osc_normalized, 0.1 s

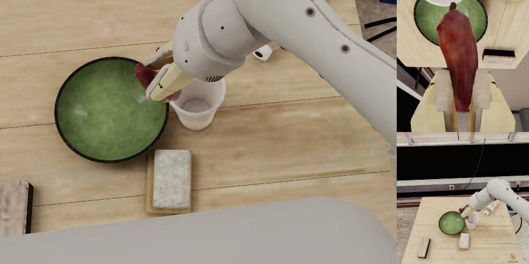R 532 -19 261, 7 60 -80, -100 6 -4, 32. Camera 153 -38 1077, 33 -4 -94, -13 -99 0

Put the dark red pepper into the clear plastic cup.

[0.052, -0.078, 0.008, 0.076, 0.067, -0.092, 1.00]
